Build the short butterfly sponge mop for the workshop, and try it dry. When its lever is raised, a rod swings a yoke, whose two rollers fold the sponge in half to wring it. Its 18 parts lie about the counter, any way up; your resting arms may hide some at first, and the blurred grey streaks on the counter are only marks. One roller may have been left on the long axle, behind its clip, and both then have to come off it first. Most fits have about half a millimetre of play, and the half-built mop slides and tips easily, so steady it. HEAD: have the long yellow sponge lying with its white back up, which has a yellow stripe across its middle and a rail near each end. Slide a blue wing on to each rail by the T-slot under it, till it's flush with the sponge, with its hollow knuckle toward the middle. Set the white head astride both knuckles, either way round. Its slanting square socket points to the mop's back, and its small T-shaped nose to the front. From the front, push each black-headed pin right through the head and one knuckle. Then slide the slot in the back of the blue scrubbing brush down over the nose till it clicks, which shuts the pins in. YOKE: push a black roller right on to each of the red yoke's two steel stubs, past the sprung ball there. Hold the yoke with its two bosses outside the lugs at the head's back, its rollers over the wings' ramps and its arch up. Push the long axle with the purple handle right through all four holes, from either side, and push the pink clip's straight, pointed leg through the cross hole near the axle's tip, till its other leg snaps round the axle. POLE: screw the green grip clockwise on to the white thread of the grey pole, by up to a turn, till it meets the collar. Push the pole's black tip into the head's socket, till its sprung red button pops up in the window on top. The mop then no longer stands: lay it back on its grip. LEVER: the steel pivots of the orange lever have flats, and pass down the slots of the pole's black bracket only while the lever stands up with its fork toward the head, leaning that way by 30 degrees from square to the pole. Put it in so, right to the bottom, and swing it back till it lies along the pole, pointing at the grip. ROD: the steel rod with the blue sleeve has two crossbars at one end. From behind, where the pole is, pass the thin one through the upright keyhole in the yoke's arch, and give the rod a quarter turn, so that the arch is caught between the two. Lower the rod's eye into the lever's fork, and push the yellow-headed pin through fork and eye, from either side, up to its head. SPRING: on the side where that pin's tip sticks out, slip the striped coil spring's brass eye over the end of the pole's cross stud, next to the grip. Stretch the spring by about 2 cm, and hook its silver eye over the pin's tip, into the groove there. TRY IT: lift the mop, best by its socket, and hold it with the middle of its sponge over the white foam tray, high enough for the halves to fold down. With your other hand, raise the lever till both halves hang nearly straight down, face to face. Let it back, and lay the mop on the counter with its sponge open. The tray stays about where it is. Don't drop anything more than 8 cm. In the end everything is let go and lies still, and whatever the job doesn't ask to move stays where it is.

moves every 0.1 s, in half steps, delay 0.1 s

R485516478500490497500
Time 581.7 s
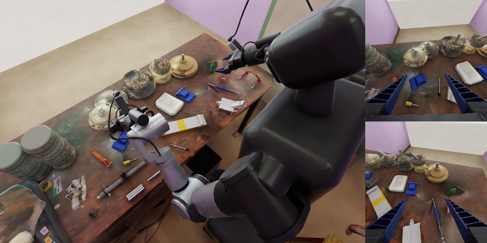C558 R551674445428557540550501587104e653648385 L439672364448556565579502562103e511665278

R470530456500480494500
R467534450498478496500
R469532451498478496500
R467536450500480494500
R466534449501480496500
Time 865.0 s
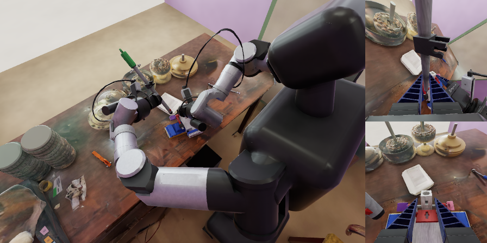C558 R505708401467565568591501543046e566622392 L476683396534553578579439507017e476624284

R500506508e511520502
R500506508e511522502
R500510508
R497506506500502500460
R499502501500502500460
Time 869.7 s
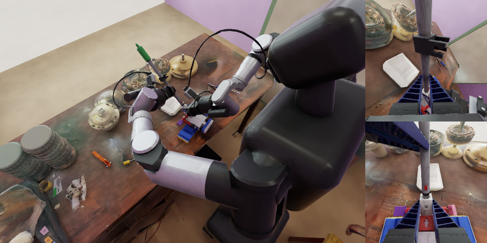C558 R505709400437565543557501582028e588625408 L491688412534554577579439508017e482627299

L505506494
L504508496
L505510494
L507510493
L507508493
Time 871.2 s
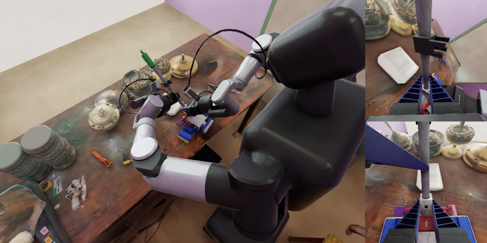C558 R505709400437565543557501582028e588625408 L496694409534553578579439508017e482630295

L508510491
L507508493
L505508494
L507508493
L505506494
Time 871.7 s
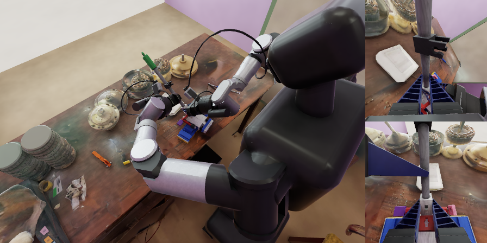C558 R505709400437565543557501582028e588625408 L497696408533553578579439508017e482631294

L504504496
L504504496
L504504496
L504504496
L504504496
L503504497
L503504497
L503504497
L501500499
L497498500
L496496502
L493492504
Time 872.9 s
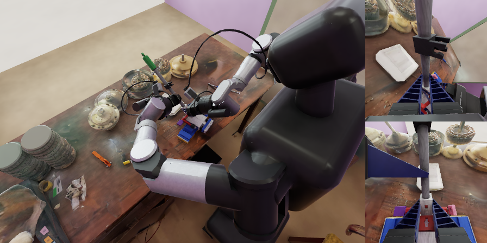C558 R505709400437565543557501582028e588625408 L497696407534554577579439508017e482631294

L494492503
L494494503
L496494504
L496494504
L494494503
L494494503
L496494504
L496494504
L496494504
L494494503
L494494503
L496494504
L496494504
L493492504
L492488506
L490486507
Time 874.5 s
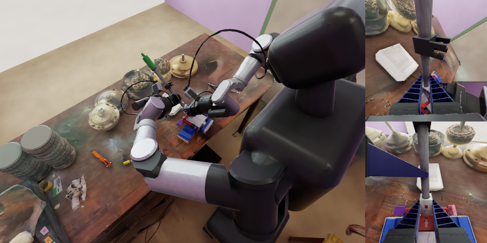C558 R505709400437565543557501582028e588625408 L497696407534554577579439508017e482630294

L489486509
L489486509
L489486509
L490486507
L490486507
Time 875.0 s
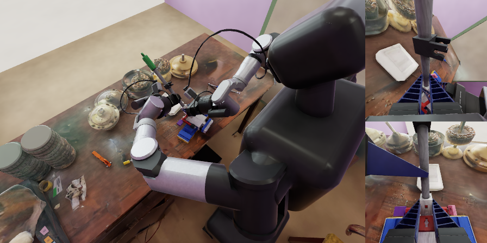C558 R505709400437565543557501582028e588625408 L497696407535555576579439508017e482630295

L490486507
L490488507
L500500500500500500490
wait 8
L499498501500500500516
L499498501500500500516
L499498501500500500512
hold
hold
hold
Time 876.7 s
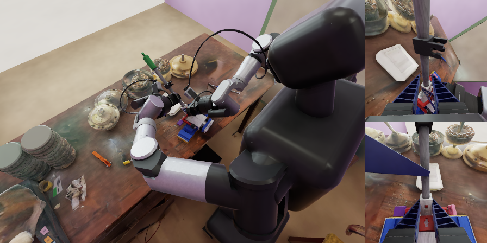C558 R505709400437565543557500582028e588625408 L497695407535555576579439508031e481629294

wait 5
L489484476
L480468454
L483476462
L485488461497496503500
L470490447494492503500
L470490453495494506500
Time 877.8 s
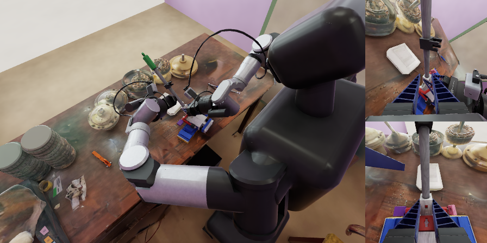C558 R505709400437565543557500582028e588624408 L491690398532556576579439511031e476624285

R499488499 L469498457493492507500
R499474499 L462506450492490509500
R496464499500498500490 L453510445489486509500
R489468500e506492505 L475506465493492504500
R490474499503492500490e510492507 L475506465495494506500e496488475
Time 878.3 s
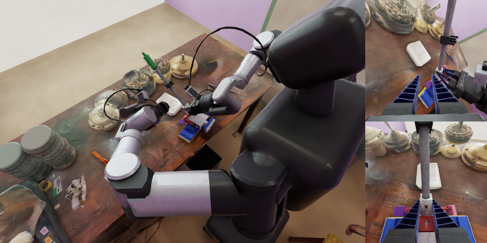C558 R507707400439567543557500582028e589622409 L480690386521563575580445523031e472614275

R498480496503486494490 L462512453492490509500
R498478496501484493490 L450512448489486509500
R493478499501490499490 L473508467493492504500
R496484496503488497490 L472508468495494506500
R501488493503480491490 L460514455493490507500
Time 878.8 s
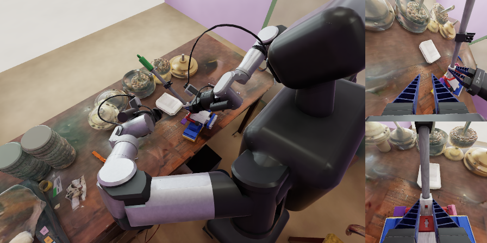C558 R508704399439570537548496587028e591618411 L471691376511569572581452534031e471609270

R500484494504478490490 L449516446492486509500
R496484499504486496490 L472512466493492504500
R497488494501486496490 L472512468493494504500
R503492494503480491490 L459514459490490507500
R503488494504478490490e510482507 L449518446489486509500
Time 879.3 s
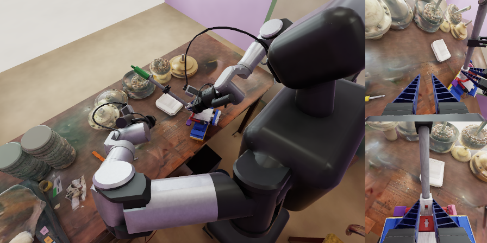C558 R511704398441575528533491594028e592612413 L461695366500573568580459545031e471604266

R497488497503486494490e510494504 L472510468495494506500e501502482
R497490494501488496490 L471514467495494506500e502508480
R503494491501482493490 L458518460495488506500
R503492494503478491490 L449522449490486507500
R497490497504486496490 L468516467493492504500
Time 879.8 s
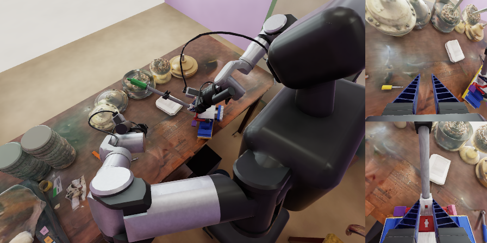C558 R514704396445581520517487598028e594609414 L450698356489577562577467555031e471602262

R497492497504486496490 L466514469493492504500
R504496493503480491490e507494504 L453520459493488507500
R505496494503478491490e510496504 L446526449489486509500
R499494499501488496490 L469518466493492504500
R498494496503488494490 L468518470493492504500
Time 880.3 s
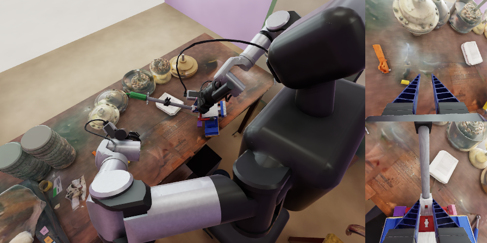C558 R517705394450585513501485599028e594606414 L439703347478580556573475564031e471602261

R501496493503480491490 L453524459490488507500
R504498490503478491490e500496500 L446530452489486509500
R497496497503488497490e506508503 L468520470493492504500
R500498497501488496490 L469522471493492504500
R505502494503480491490 L455528463490488507500e500524500
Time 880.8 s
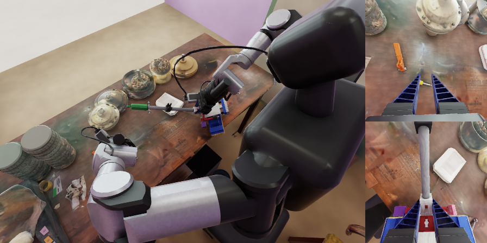C558 R520707392456590507484484597028e594605414 L428708338468582547568485572031e471605261

R505500494504478490490 L446534455489484509500e501530501
R498498496503488494490 L467520474495490506500
R497498494503486494490e500512500 L470522477495490506500
R503502494503480491490e500514500 L454530470490486507500
R505506491501480490490 L446536464488484510500
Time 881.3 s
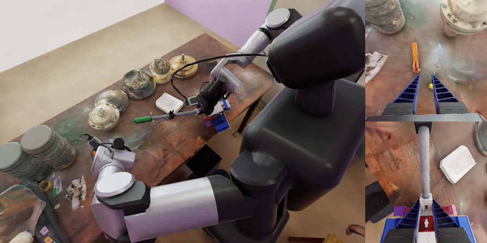C558 R523709391464593503468485594028e593604414 L418714331459583538560494580031e471610262

R498502496501488496490 L465522476493490507500
R501504493503482491490 L491510489
R510512490504470484490
R511514488504468484490e483516492
R511516494504468484490e486524492
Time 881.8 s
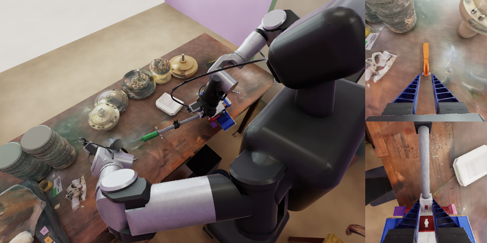C558 R528712388476597498448489585028e589604412 L412717327454583532555499583031e472613265

R511520488502468483490
R510520490505468483490
R508520494505470483490
R504520496504472484490e477526484
R497510500503484494490e491524492
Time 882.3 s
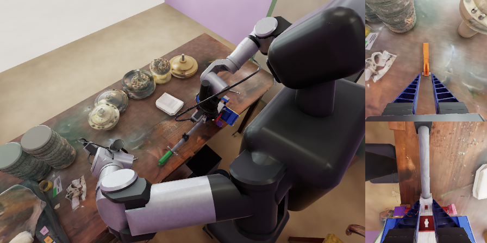C558 R533719386494600496424498566028e583609409 L412718327454583532556499583031e472613265

R494510497500496500490
R493512499500496500490
R493514499
R494506497
R493504499
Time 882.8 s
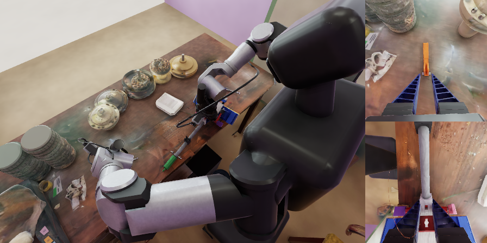C558 R534723386497600496421500562028e582614408 L412718327454583532556499583031e472613265

R491508497
R493510499e501520496
R493510499e503522497
R493506499
R491502497
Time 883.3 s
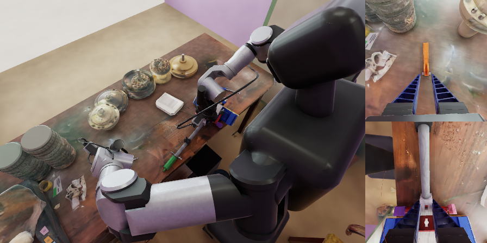C558 R534725386497600497421500562028e582616407 L412718327454583532556499583031e472613265

R491500497
R493498499
R494498497
R494498497
R493498499
R493498499
R493498496
R493498496
R493498499
R493498499
R494498497
R494498497
R493498499
R493498499
R494498497
R494498497
R493498499
R493498499
R494498497
R494498497
R493498499
R493498499
R494498497
R494498497
R493498499500498500515 L492518506497500500500
R493498499500498500515 L483538515
R493498499501498501512 L481538512
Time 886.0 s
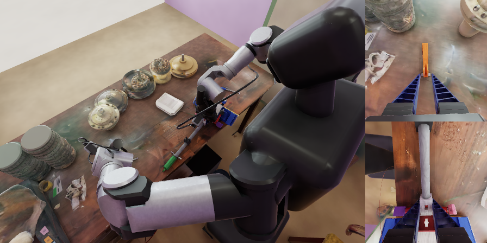C558 R533725386498600497421500561034e582617407 L411720328454583531556500583031e472615267

R494498497 L477532504
R494474497 L483520501
R496454499 L490512499
R492450503 L491506497
R492472500 L497504497
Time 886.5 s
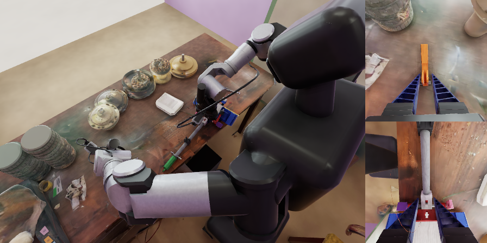C558 R534720386498600497421500561041e583614408 L408726330454583531556500583031e473622274

R493476499
R496474499
R493472502
R493478502
R492480500e507498504
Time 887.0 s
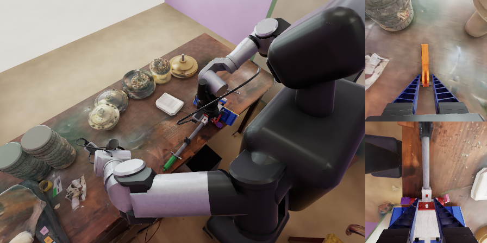C558 R534715386498600497421500561041e584610409 L408726330454583531556500583031e474622274

R493482499e507500504
R496484499
R497484500
R494486500
R492490500 L500500500500500500468
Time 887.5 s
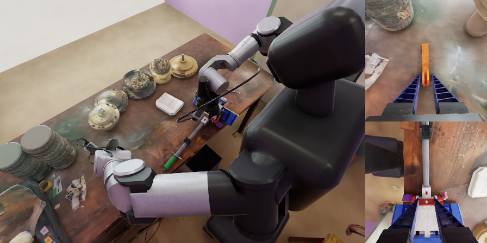C558 R534711386498600497421500561041e585609410 L408726330454583531556500583031e474622274

R494494500 L500500500500500500468
R494494500 L500500500500500500482
R494496500 L500500500500500500485
R493496502 L500500500500500500485
R493496502 L500500500500500500485
R493496499
R493496499
R494496500
R494496500
R493496499
R493496499
R494496500
R494496500
R493496499
R493496502
R493496502
R493496499
R493496499
R494496500
R494496500
R493496499
R493496499
R494496500
R494496500
R493496499
R493496499
R493496502
R493496502
R493496499
R493496499
R494496500
R494496500 L504474498500500503490
R493496499 L508450497
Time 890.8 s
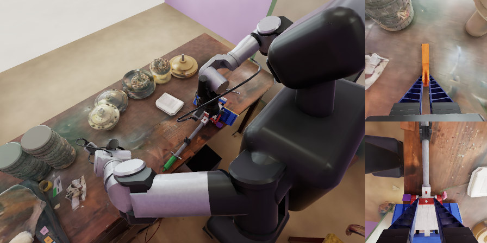C558 R534711386498600497421500561041e585609410 L408726330453583530555501583015e473621273

R495472479492512503500 L531452493499502510490
R495472479492512503500 L537462499502504516490
R492460473490512507500 L559454498504506525490
R493442458485522508500 L575442493502506532490
R486428448480526509500 L589440496504506534490
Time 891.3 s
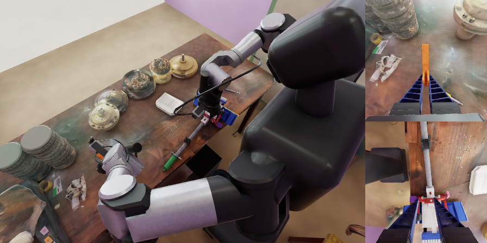C558 R534705381495599490429504570041e588606412 L415713326440574531555511583015e472614261

R477424451479526508500 L588440500504506534490
R472422454479528508500 L583442499502506532490
R463420457480528509495 L578444502502506532490
R460420457482526508495e509492503 L577446503501506534490
R453418462483528509495e503494500 L574448506501506534490
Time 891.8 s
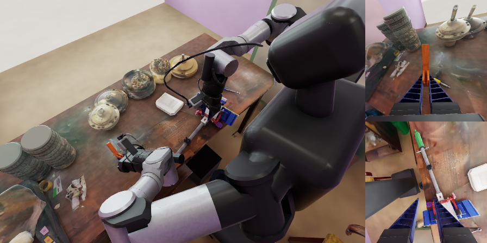C558 R529686368485595474450516585038e592600414 L434696325420548535552528581015e474618255

R451420462480528509500 L570450508501506534490
R444422466480526509500 L564452511501504534490
R437422471480528509500 L560452512501504534490
R433426472480528509500 L553452517501504534490e535576500
R428430474480528509500 L549454518500504535490e557594466
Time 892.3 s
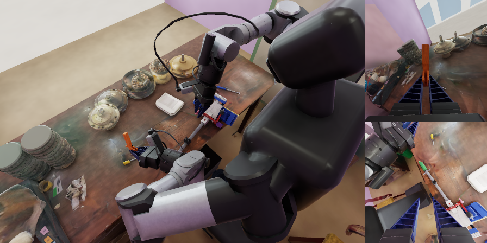C558 R516666359471588462473530591035e591598413 L451681329410518541544543579015e478632261

R423434477480528509495 L537456513501500534490
R421436479480528509495 L532458516501500534490
R426448485482526508500 L523462522501502531490
R430458490485522508500e471510487 L516468521501502528490
R443468491487518505500e474512487 L512472517501502523490e524526501
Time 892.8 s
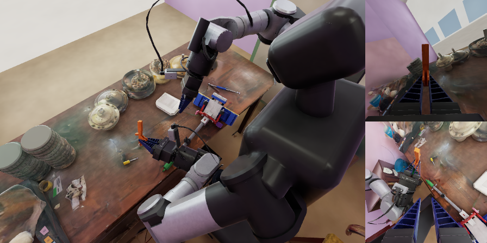C558 R498652354456579457495545589031e585596411 L460668335411490544532554578015e489648259

R442472492487518505500 L509474520501502523490e524526498
R436476495486518506500 L505474521501500525490
R439476495489516506500 L502476521501500523490
R465484497494510503500 L499486513500500514490
R470488500496508504500 L498488511500500511490e521518487
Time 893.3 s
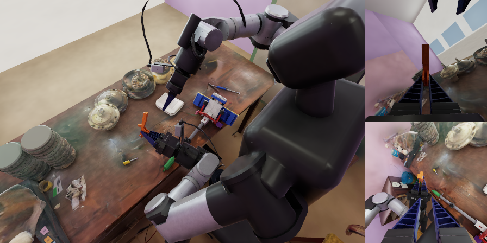C558 R484647353447573456507555583031e579599407 L463662340416472545522559578015e493653260

R467492500493510504500 L499488513499502513490e528522482
R469494498494508503500 L495492506499498510490
R473494499496506502500 L495492509500498508490
R476494499497506503500 L496490510500500508490
R480492498497504503500 L496490507502500507490e524516486
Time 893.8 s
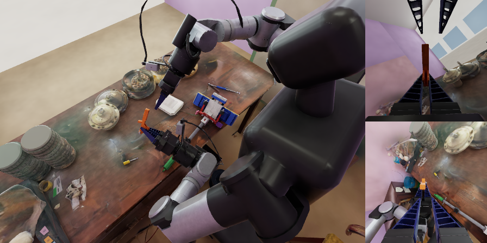C558 R477646353443570457512559580031e576599405 L463659343419464546517561578015e496656259

R484494496497502503500 L497492506500500506490e529520481
R484492499497504503500 L494500500499498504490
R484492499 L496496504
R484494499499502501500 L497494506502500504490
R489494498 L497494503e514510494
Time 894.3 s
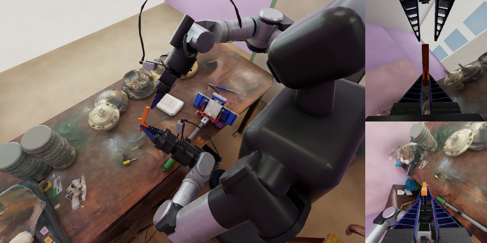C558 R474646353440568457515561578031e575600404 L462658344421460547515561578015e500658257

R494494497 Le515508492
R497494497 L497502497
R498494496
R498494496
R497494497
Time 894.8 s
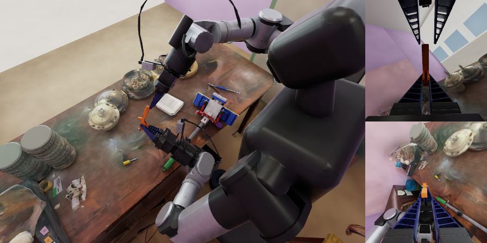C558 R473646353440568457515562577031e574600404 L463657345422459547515561578015e501659257

R497494500
R499494499
R497496497
R497496497
R499496499
R499496499
R499496499
R499496499
R499496499
R497496500
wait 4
R490510490500502503500
R481516485
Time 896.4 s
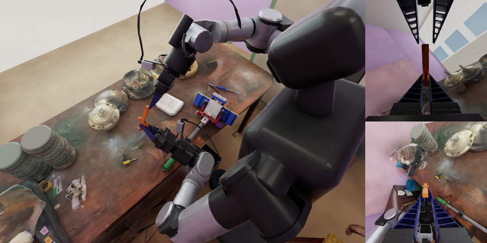C558 R472645353439567458514562577031e574600404 L462657345422459547514561578015e501659257

R484520482
R487514493
R490512496
R490512496
R491512495
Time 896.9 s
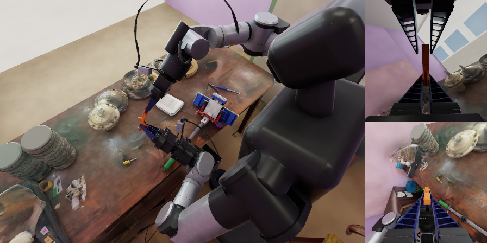C558 R468648350439567458514562577031e571602401 L462657345422459547514561578015e501659257

R493512496
R493512496
R493512496
R493512496
R496508499500500500470
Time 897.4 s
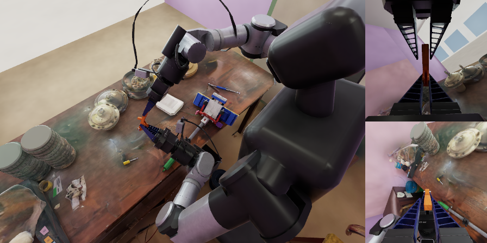C558 R466650348439567458514562577031e569603400 L462657345422459547514561578015e501659257

R500506500500500500470
R501502499499500501485
R501502499499500501486
R501502499499500499486
R501502499499500499486
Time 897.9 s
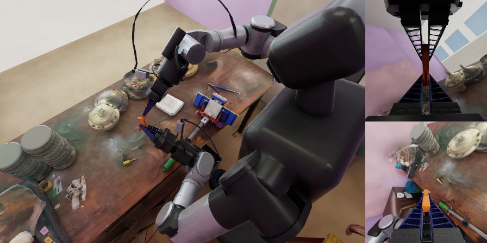C558 R466651348438567458514562578016e569603399 L462657344421459546514561578015e501659257

hold
hold
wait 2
L500500500500500500514
L500500500500500500512
L500500500500500500509
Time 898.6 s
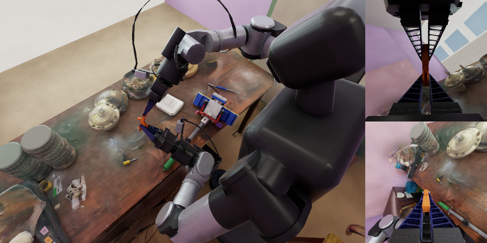C558 R466651348438567458514562577016e569603399 L462657344421459546514561578021e502659257

hold
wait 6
L524512486
L547524470
L537526478
L529530475e542518476
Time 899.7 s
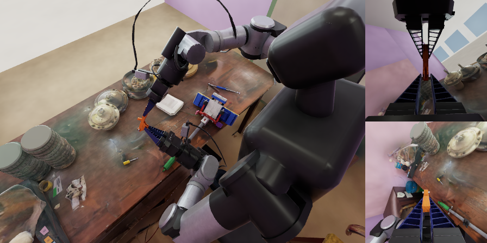C558 R466651348439567458514562577016e569604399 L468660341422459547514561578025e504661255

L534540466e553520470
L523538470
L502530480491504492500
L492532485485510483500
L493526488481514477500e488470440
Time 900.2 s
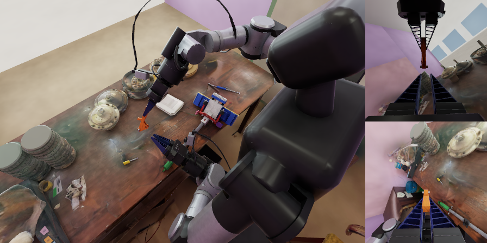C558 R466651348439567458514562577016e569604400 L473668336421464550519563575025e510662248

L496514493481516474500e481462438
R513510504507490504490 L494508492482514472500
R526522508513480509490 L496508496481516474500
R539532511516474512490 L496506496481516474500
R546538510516472512490 L494504495481516474500
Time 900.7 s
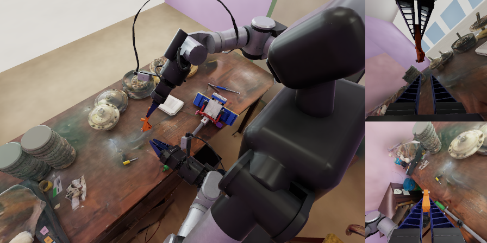C558 R470655349440567456503557582016e571606402 L471673334425494565545568558025e503650235

R550540511516472512490 L494504497482516475500
R553540511516470512490 L494504497482516475500
R554542512516472512490 L493502499482516475500
R557542512516472512490 L494500500482518478500
R537528507510482507490 L496496502490510488500
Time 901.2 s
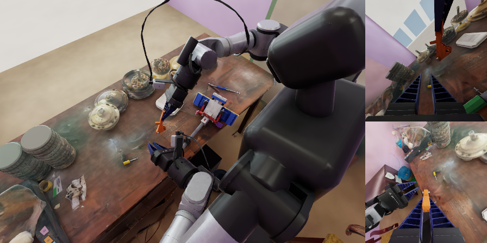C558 R483665352444567451474542587016e581612408 L470677333438525574569562537025e492631228

R536530509510484507490 L494498500491510486500
R547538511515476511490 L496506499484514479500
R540532510510484507490 L492496500490510488500
R537532507510484507490 L494496503491510486500
R546540510515476511490e537530507 L494506497485512481500
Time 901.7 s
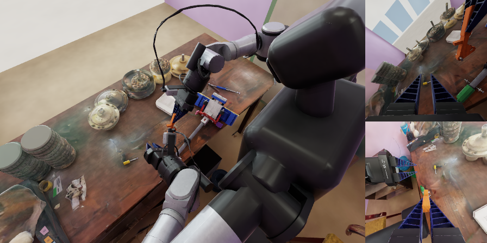C558 R493673354448568449456530585016e589616411 L470679333451542576581553523025e486614228

R538536509510482507490e531528505 L493496502490510488500
R537534507507482507490 L493498502488510486500
R543542513513476509490 L491506497485514481500
R536538512510484507490 L487498502490510490500
R533538506512484508490 L487500499488510489500
